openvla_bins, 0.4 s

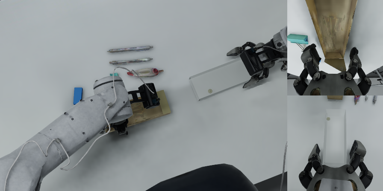R 276 -72 1260, -72 44 54, -41 -90 18, 101. L -75 61 1239, 0 21 98, 30 93 -20, 97. Camera 1259, 0 -20 -98

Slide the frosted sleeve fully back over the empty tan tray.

127 129 132 128 128 128 216 128 130 135 128 128 128 208
